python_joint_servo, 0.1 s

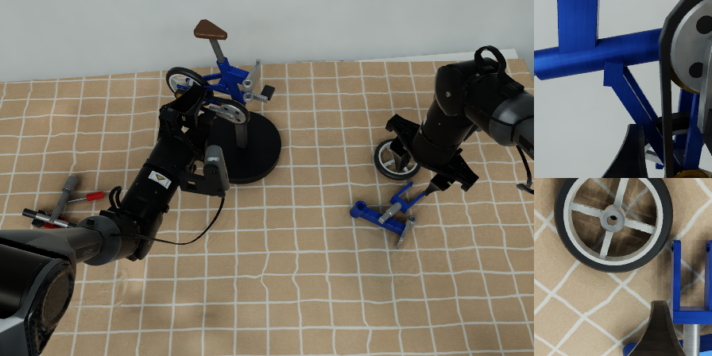R joints 7 110 -80 1 62 60, 372 -251 74, 2 2 -100, -80 -60 -3, 49. L joints -20 123 -57 8 -61 81, 495 64 132, 87 -49 -1, -4 -6 -100, 63. Camera 12 26 776, 48 -6 -88, -13 -99 0
right.servo_j([0.115, 1.922, -1.393, 0.020, 1.088, 1.048])
right.gripper.move(0.049)
left.servo_j([-0.351, 2.145, -0.997, 0.138, -1.071, 1.421])
left.gripper.move(0.063)

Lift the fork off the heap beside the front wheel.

right.servo_j([0.107, 1.936, -1.412, 0.038, 1.128, 1.044])
left.gripper.move(0.064)
